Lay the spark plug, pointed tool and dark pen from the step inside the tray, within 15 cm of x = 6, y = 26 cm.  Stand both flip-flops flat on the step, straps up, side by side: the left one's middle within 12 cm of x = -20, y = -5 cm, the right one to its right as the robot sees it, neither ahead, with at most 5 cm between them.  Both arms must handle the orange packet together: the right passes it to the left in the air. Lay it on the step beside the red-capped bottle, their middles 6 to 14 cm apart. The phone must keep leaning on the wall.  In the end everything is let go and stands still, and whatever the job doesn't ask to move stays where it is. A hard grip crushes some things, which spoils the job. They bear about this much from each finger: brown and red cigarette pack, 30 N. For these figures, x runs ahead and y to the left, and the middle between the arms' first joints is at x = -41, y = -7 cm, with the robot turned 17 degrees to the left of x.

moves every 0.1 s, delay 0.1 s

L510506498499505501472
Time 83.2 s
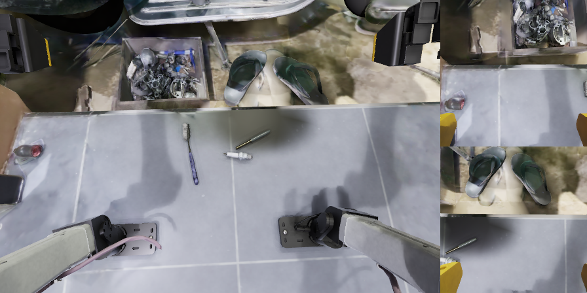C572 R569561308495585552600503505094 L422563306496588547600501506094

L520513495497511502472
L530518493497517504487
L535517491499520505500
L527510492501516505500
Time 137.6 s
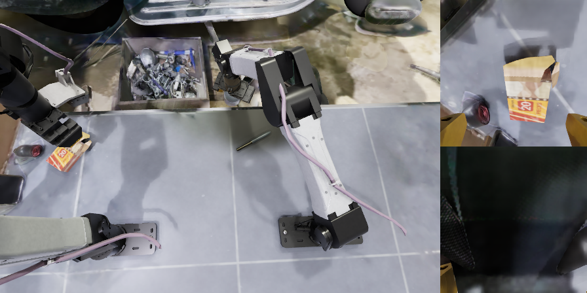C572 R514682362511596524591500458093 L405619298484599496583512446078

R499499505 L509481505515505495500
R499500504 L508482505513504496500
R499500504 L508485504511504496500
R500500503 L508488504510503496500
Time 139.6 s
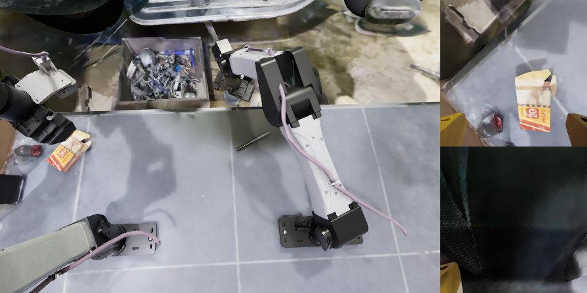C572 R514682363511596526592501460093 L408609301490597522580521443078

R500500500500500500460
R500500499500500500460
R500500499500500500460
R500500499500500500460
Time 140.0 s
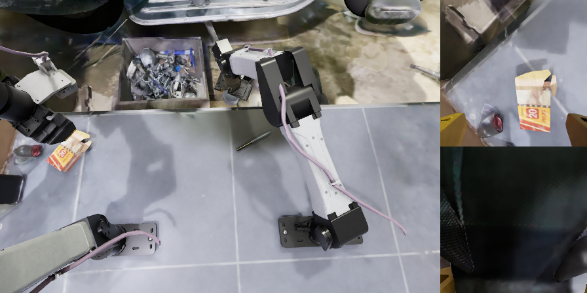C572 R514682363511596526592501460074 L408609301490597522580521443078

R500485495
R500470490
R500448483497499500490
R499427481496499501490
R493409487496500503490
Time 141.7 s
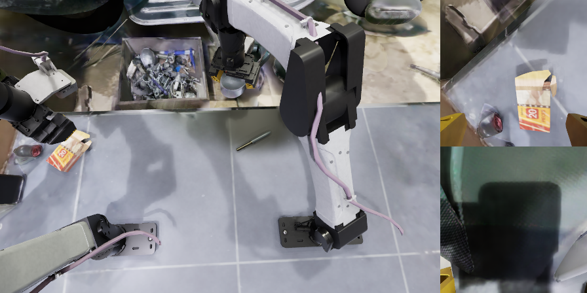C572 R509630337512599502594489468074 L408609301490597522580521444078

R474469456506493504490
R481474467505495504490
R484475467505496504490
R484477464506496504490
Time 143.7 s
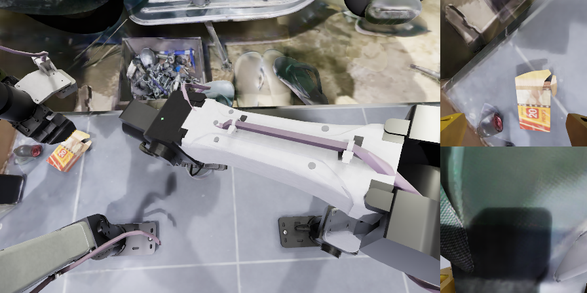C572 R488623281504598520600497491074 L408609301490597522580521444078

R497499460508499502490
R499496469507500502490
R501502477507501503490
R502506483508501503490
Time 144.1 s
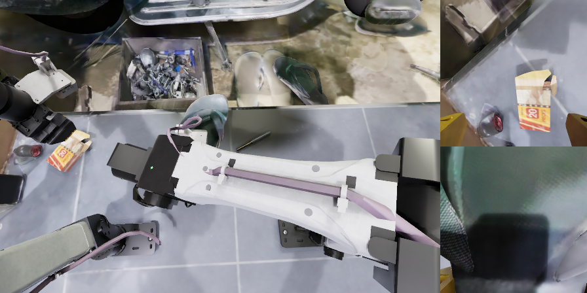C572 R485626270503597524600498494074 L408609301490597522580521444078

R504509484507500502490
R504507483506499502490
R505503489505500501490
R507503493505501500490
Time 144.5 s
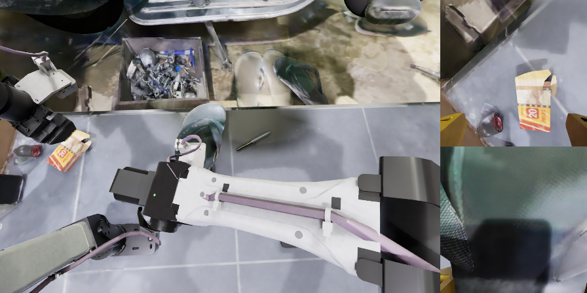C572 R485631265502596528600500495074 L408609301490597522580521444078

R506504496505501501490
R506506496504500500490
R507505496503500499490
R507506497503500499490
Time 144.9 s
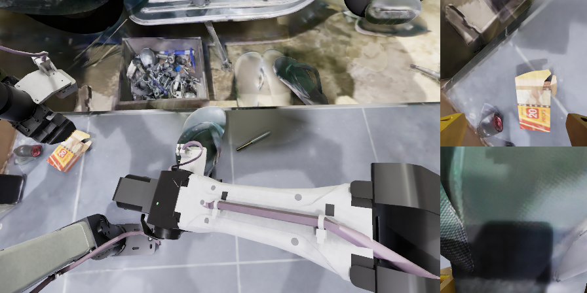C572 R484633264500596529600502495074 L408609301490597522580521444078

R508508497503500499490
R509510496503499498490
R509509496503499497490
R508506496503499497490
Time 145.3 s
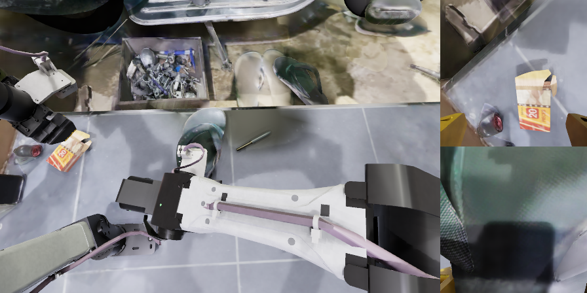C572 R484635264499595530600503495074 L408609301490597522580521444078

R508503497503500498490
R507501498503500498490
R507501498503500498490
R507501498503500498490
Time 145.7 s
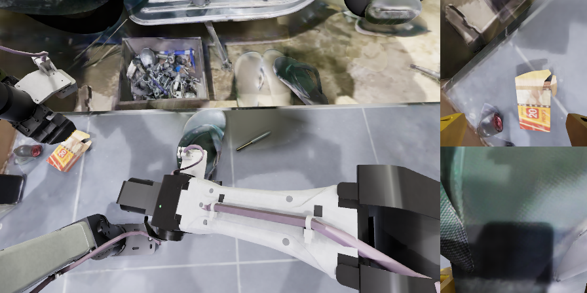C572 R484636264500595530600502495074 L408609301490597522580521444078

R507500498
R504499499
R502498500
R501497500
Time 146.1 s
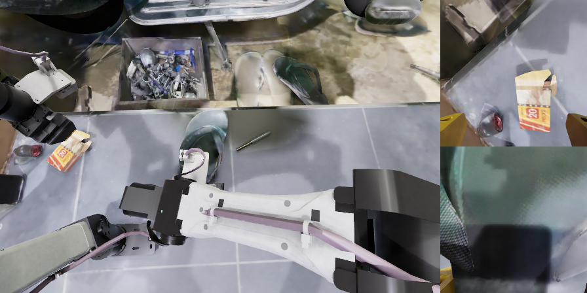C572 R486636263501595532600500495074 L408609301490597522580521444078

R501498500
R500497500
R500497500
R499497500
R499497500
R499497500
R499498500
R499498500
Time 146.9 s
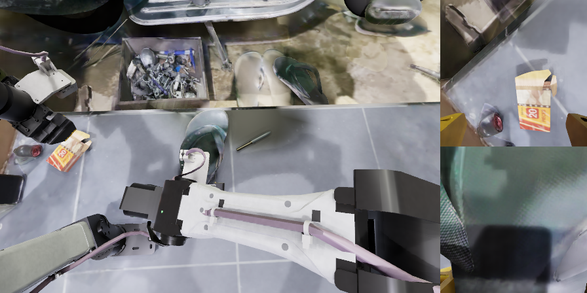C572 R486636264501595533600501495074 L408609301490597522580521444078

hold
hold
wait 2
R500500500499499500520 L500500500500500500495
R500500499499499500520 L500500500500500500495
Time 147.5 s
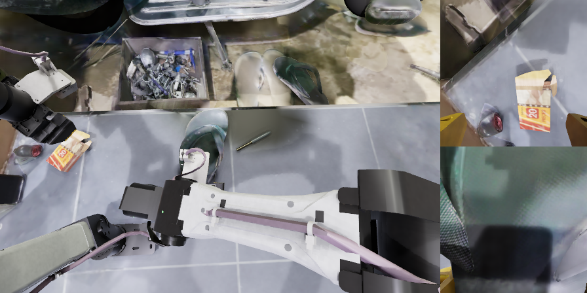C572 R486636264501595533600501495076 L408609301490597522580521444076

R500500499499499500517 L500500500500500500494
R501502499 L500500500500500500494
R501503499 L500500500500500500494
R501503499 L500500500500500500494
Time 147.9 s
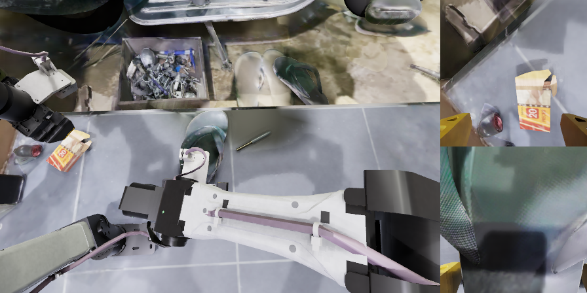C572 R486635264500594533600502495093 L408609301490597522580521444067

R501503499 L500500500500500500494
R501503499 L500500500500500500494
R501503498 L500500500500500500494
R501503498 L500500500500500500494
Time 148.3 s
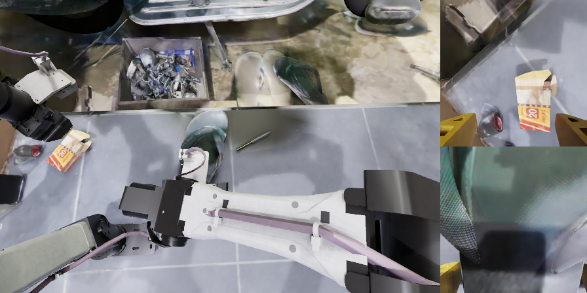C572 R486635264500594533600502496093 L408609301490597522580521444059

R501503498
R501503499
R501502499
R501502499
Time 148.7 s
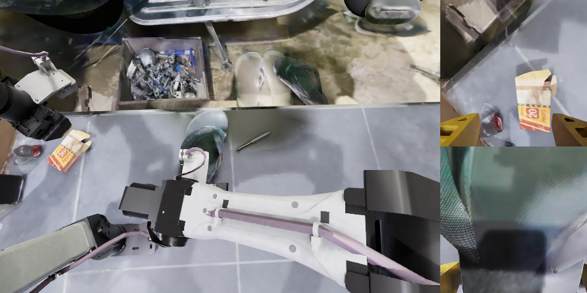C572 R486635263500595532600502496093 L408609301490597522580521444055

hold
R500496498 L514501499500502498500
R501490497 L527503498500504496500
R499486497 L539504497500505495500
R493482497501501503500 L545504496500505493500
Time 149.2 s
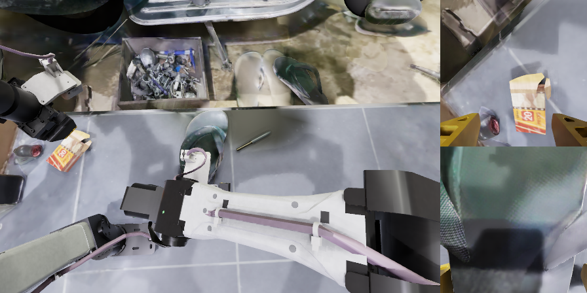C572 R488635263504595531600498496093 L414610301492597523578521441055

R490480497501501505500 L544504496500504493500
R489474497501502506500 L544505495499503492500
R489469498502504507500 L546505494499503491500
R488467498502504509500 L544505493499502491500
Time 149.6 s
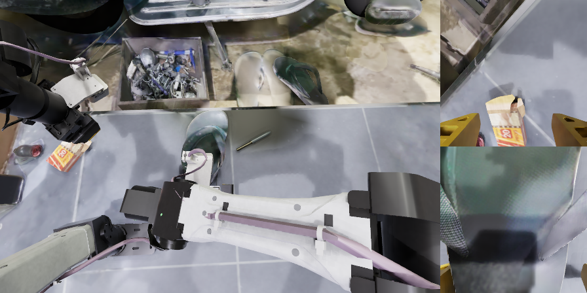C572 R490633262507595531600494495093 L428611301498597524574517435055

R493464502502509511500 L544505493499502491500
R500462505502513511500 L545505494499503492500
R502461506502515512500 L544505494499503492500
R508464511502518513500 L544505495500502492500
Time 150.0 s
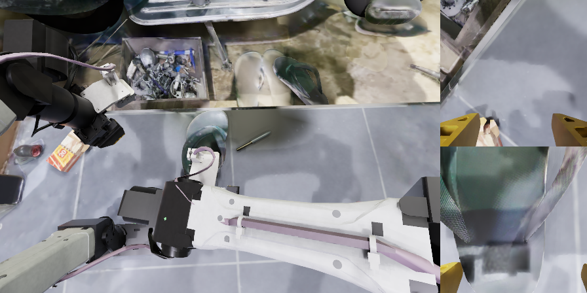C572 R493625261506595531599498488093 L442612299505597523570512430055

R515467518502520513500 L545504496500502492500
R520472520502520511500 L543504495500502492500
R528479520501519508500 L541504495499502492500
R532484521500518507500 L541505494499502492500
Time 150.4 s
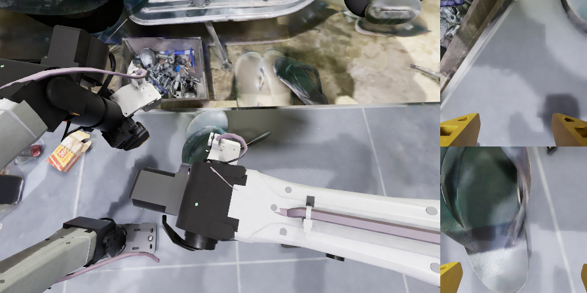C572 R499616267502595532595508470093 L455613298512596524567510426055

R535485523500518507500 L543505495499502492500
R536485523501518507500 L543507494498502492500
R536486523501517507500 L542508493497502493500
R536487523500517506500 L541510492496502494500
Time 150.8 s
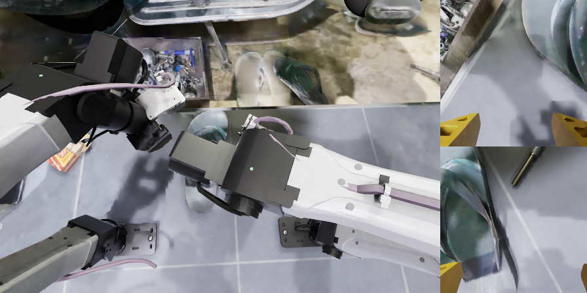C572 R511613275503595531586514451093 L469613298520594527563508423055

R524490515500511504500 L528510493496501495500
R524490514500510504500 L528509494497501495500
R528491516500511505500 L532509494497502495500
R535488521501514505500 L539510492497504495500
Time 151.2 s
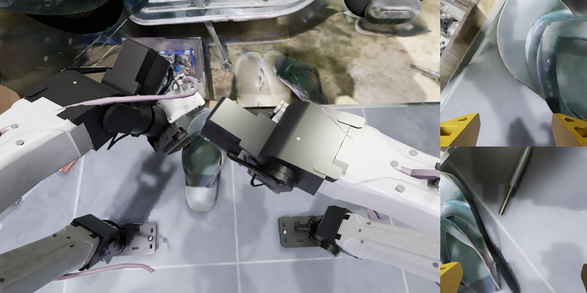C572 R520610281504595530577517438093 L480614298526593527560506421055

R524490514501508504500 L527510493496502497500
R524491513500508504500 L528508494497501496500
R528491516500510504500 L533507496498502496500
R535488520500513505500 L540508495498504495500
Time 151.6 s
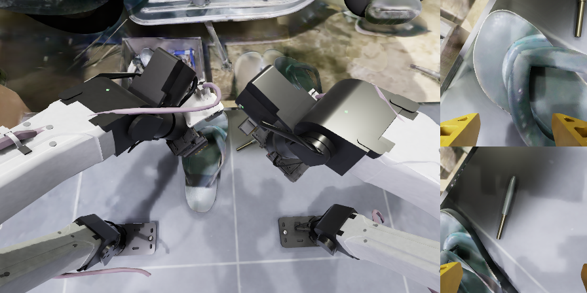C572 R530608287504595530566520428093 L490616296531591526557504418055

R523490513501508504500 L528506496498502497500
R522488514501507505500 L530502498499502496500
R525486518502509505500 L536500499500502494500
R532482524503512506500 L543501499501504494500
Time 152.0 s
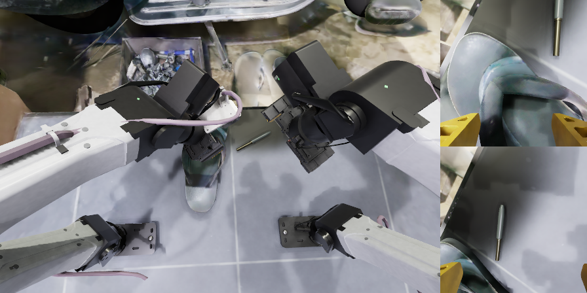C572 R540607292506596526555519418093 L499618295535590524554502416055

R519482519504507505500 L532500500500502495500
R519480521504507505500 L532501501500502495500
R522481522503509505500 L535503503501503495500
R526481525503511505500 L538504502501504495500
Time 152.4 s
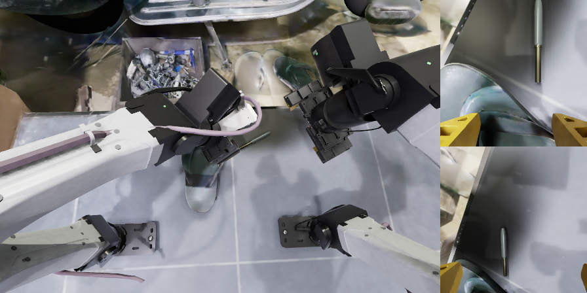C572 R549604297505596526543521412093 L509620294540588525550501414055

R521484521503508505500 L531504500500503496500
R517486518503506504500 L525505502500502496500
R514486517503505504500 L521506504500501497500
R512486516503504503500 L518508504
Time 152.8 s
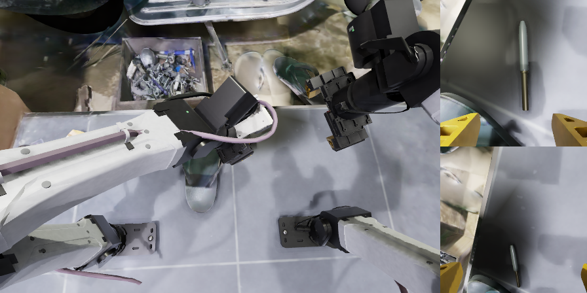C572 R556603302505597525533522408093 L516623295544586525548501412055

R510486514503504503500 L516507502499501498500
R508487512503503502500 L515504503
R507487512503503502500 L514503503
R508488512503503502500 L514504502499502498500
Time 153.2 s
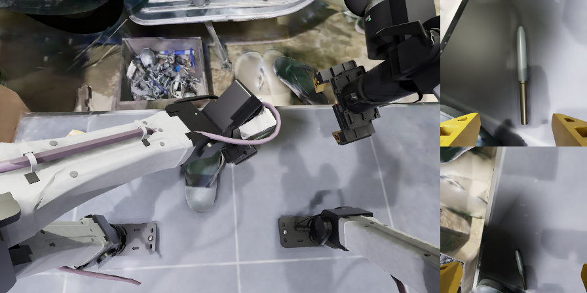C572 R559602304504597524529522407093 L518625295544586525548501412055

R508488512504503502500 L515504502
R508488512504503501500 L515503502500502497500
R505488511504502501500 L514501501
R503489510504501501500 L511500500
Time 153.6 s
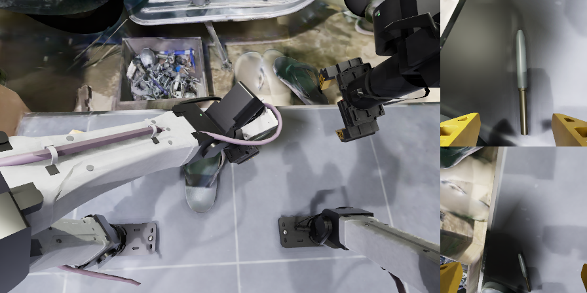C572 R561601305504597524526523406093 L520627296546585525547501412055

R502489509503501501500 L508501499
R502489508503501501500 L508501499
R502489508503501500500 L508501499
R502490507504501500500 L507499500
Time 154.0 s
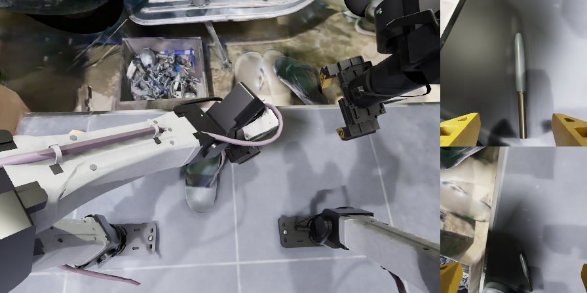C572 R561601306504597525525523406093 L520627296546586524547500412055

R502492506503500500500 L506497501
R501496503 L504497501
R501497503
hold
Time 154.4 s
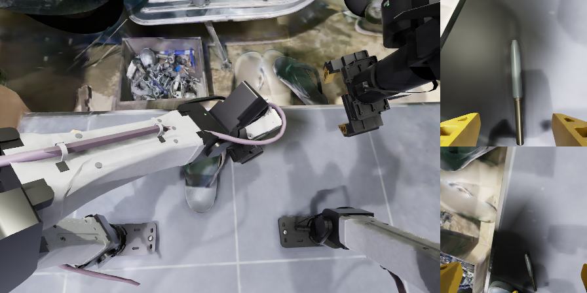C572 R562599307504596527525525406093 L522627296547585524546499411055

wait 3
R504501510500495499500 L505509503500498501500
R509503520500489498500 L511518505500496501500
R514505530500482497500 L512523506500495501500
R516506536500477496500 L507523506500495502500
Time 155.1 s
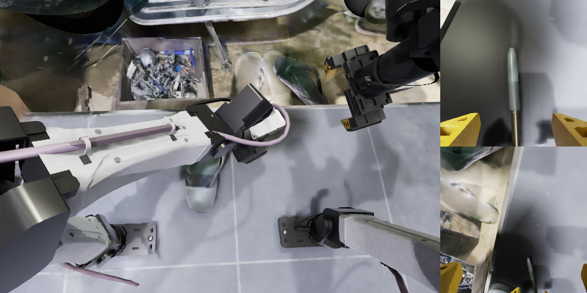C572 R565600312503596526531524408093 L526631297547585524547498412055

R511504526501481497500 L502513506501496502500
R511504527501479497500 L503512507501497501500
R513504530501476496500 L505513508
R510504525501481497500 L503512507
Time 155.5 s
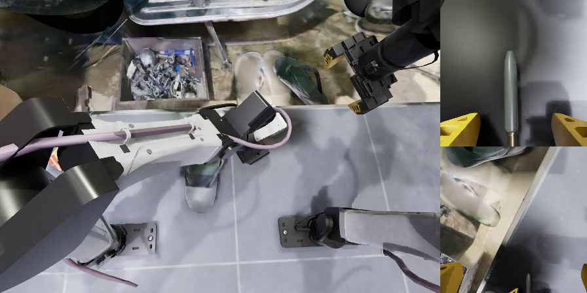C572 R569601323500596527549523416093 L528636298547585525549498413055

R510508524500479497500 L498509503
R512508528501477497500 L495508501500499503500
R516510534501473496500 L494508500500499503500
R516515533501471495500 L494508500500499503500
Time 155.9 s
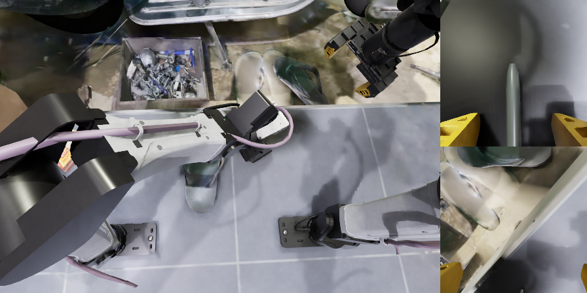C572 R574604332498596526566521428093 L529636299548584525549498413055

R515516531501470495500 L494508500500499503500
R515516530502470496500 L494507500500499503500
R515519528502470496500 L494507499500499503500
R515521526502470496500 L495507499
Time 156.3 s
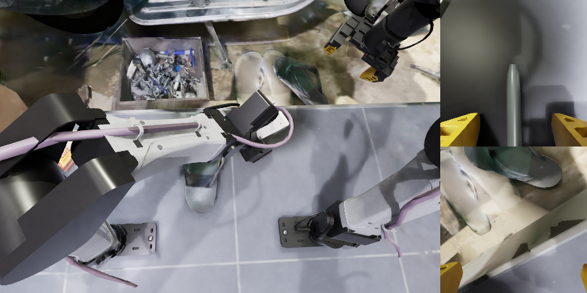C572 R580609342494596526584518450093 L529636299548584526549498413055

R513524522502470496500 L495507499
R513526521502470496500 L495507499
R512530516502470496500 L495507499
R511533514503470496500 L495507499
